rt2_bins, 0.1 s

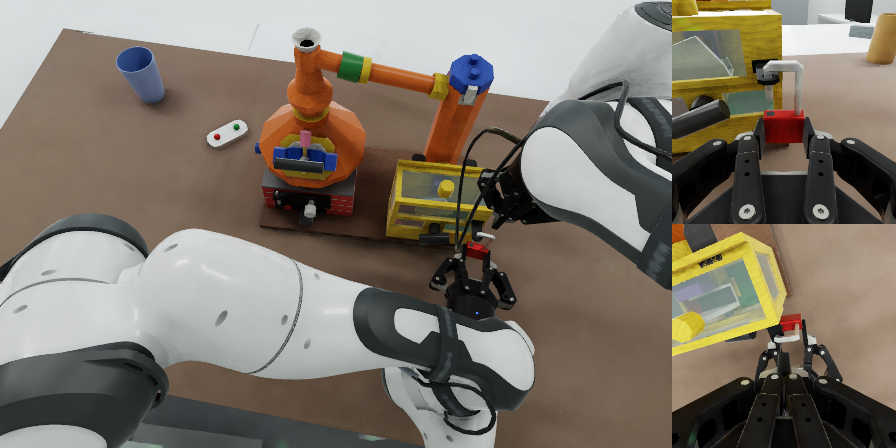R 488 -189 181, -5 10 -99, -26 -96 -8, 0. L 481 -187 65, 96 -10 -26, -10 -99 -1, 38. Camera 140 4 763, 45 8 -89, 19 -98 1

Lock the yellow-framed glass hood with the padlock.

0 128 128 126 127 128 130 255 128 128 128 128 128 128 254
